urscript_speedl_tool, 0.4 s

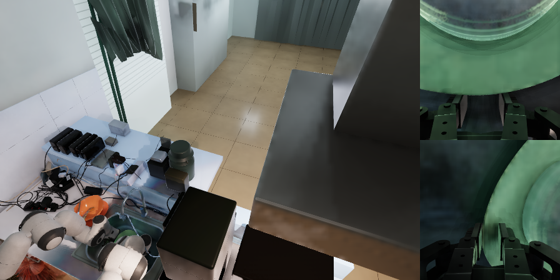R -485 1651 707, -31 93 20, -86 -36 35, 17. L -715 1663 772, -4 100 0, -24 0 -97, 32. Camera 1512, 0 66 75, 100 0 0

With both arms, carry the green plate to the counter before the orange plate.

speedl(in_tool([0.000, 0.000, 0.000, 0.00, 0.00, 0.00]), a=5) # right
rq_move(255) # right
speedl(in_tool([0.001, 0.000, -0.001, 0.00, 0.00, 0.00]), a=5) # left
rq_move(158) # left
